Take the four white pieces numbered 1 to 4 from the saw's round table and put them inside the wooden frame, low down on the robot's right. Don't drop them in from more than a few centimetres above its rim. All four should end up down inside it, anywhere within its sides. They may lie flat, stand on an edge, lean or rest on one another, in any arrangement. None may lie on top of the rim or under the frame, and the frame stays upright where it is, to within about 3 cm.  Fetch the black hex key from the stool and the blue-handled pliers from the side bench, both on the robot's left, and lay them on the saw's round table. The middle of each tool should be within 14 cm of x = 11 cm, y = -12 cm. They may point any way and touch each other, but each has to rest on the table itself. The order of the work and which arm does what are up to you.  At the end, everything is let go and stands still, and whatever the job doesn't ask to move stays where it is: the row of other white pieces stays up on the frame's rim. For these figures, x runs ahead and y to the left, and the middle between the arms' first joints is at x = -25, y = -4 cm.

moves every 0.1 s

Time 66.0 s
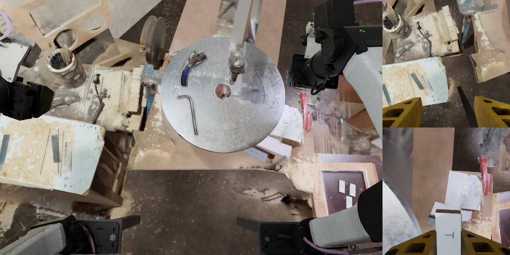C574 R571655323504598521599499485019 L426626305514591538594500467048

R534508478502506501490
R534508481503507501490
R532511482503507500490
R530513482503507500490
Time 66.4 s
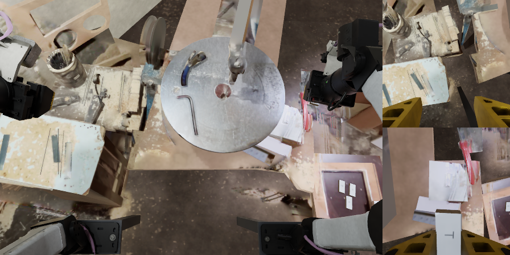C574 R582661315506598518597499476019 L426626305514591538594500467048

R529516482504507500490
R529517483504507500490
R528518484504507500490
R528519486504508500490
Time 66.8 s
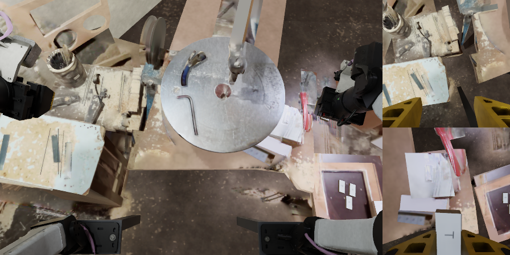C574 R592669307507599515594499467019 L426626305514591538594500467048

R527520487504508500490
R527521487504508500490
R526523487504508499490
R526525487504508499490
